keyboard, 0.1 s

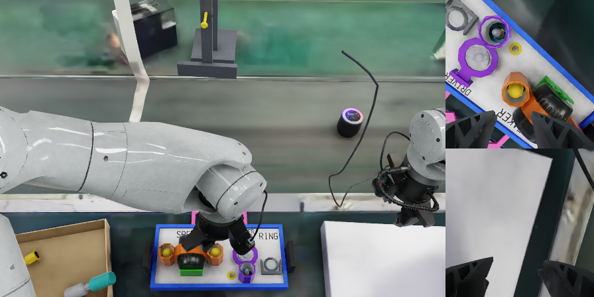R 353 711 362, 0 100 0, -18 0 98, 45. L -3 730 306, -5 100 5, -77 -1 -64, 29. Camera 855, 1 81 58, 100 -1 0

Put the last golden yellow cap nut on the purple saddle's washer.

L> a20 f2 q4 l1 x1
